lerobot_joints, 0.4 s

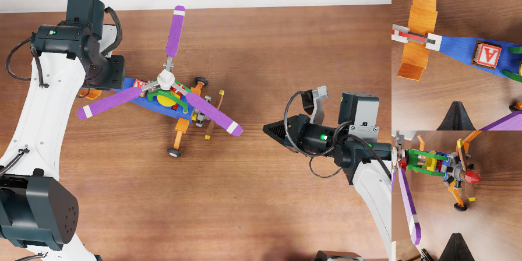R joints -5 75 42 -23 -52 26, 301 -140 173, 42 76 -49, 0 -54 -84, 0. L joints -7 107 102 -69 -1 0, 414 203 203, 28 -2 -96, -11 -99 -1, 0. Camera 24 20 904, 36 0 -93, -3 -100 -1
{"right_j1.pos": -5.2, "right_j2.pos": 74.5, "right_j3.pos": 42.3, "right_j4.pos": -22.5, "right_j5.pos": -52.4, "right_j6.pos": 26.3, "right_grip.pos": 0, "left_j1.pos": -6.6, "left_j2.pos": 106.7, "left_j3.pos": 102.4, "left_j4.pos": -68.7, "left_j5.pos": -0.7, "left_j6.pos": 0.2, "left_grip.pos": 0}

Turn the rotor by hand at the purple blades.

{"right_j1.pos": -5.2, "right_j2.pos": 74.5, "right_j3.pos": 42.3, "right_j4.pos": -22.5, "right_j5.pos": -52.4, "right_j6.pos": 26.3, "right_grip.pos": 0, "left_j1.pos": -9.0, "left_j2.pos": 96.9, "left_j3.pos": 86.0, "left_j4.pos": -63.6, "left_j5.pos": -0.7, "left_j6.pos": 0.1, "left_grip.pos": 0}
